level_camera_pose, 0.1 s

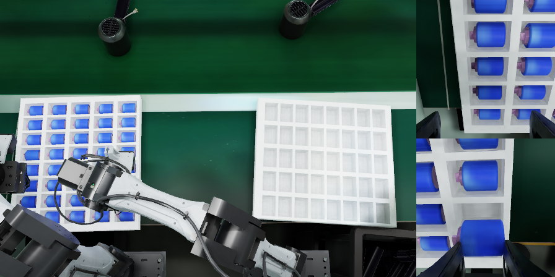R -200 973 113, -5 100 2, 100 5 2, 33. L -456 940 143, -1 100 0, 100 1 4, 70. Camera 1060, 0 97 26, 100 0 0
R450743278495600502600505502033 L386735286499600500600501504070

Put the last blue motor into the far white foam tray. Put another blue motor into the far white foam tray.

R450743278495600502600505502023 L387735286499600500600501503070
